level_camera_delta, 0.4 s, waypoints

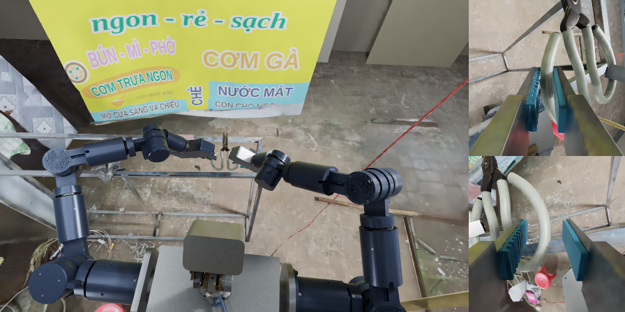R 35 987 564, -38 83 41, 85 49 -21, 30. L -71 989 592, 59 79 17, 80 -54 -25, 11. Camera 2047, 2 85 52, 100 -2 0

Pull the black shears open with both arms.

R499503500500500501470 L500500500500500500489
